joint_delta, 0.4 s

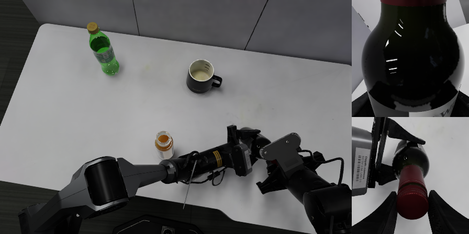R joints 21 63 -53 -7 59 -17, 247 -238 238, 46 10 -88, 57 -79 21, 30. L joints -60 133 -79 -1 -38 32, 318 -220 114, 51 -84 -21, -79 -36 -49, 61. Camera 99 -23 864, 33 6 -94, 17 -98 0

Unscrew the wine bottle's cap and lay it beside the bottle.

R506482471504540361470 L499501497499500501459
